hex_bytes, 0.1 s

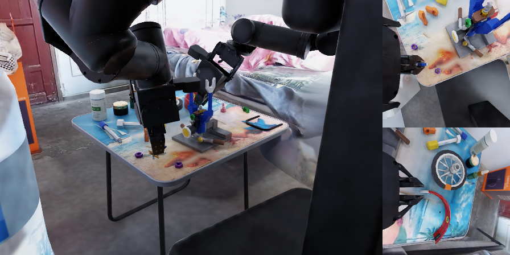R 32 410 1160, -41 87 28, 56 0 83, 21. L -88 408 795, 10 99 4, 32 1 -95, 8. Camera 461, 0 40 92, 100 0 0

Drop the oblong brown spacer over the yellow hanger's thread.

806802843800800800CEC800800800800800800FFF
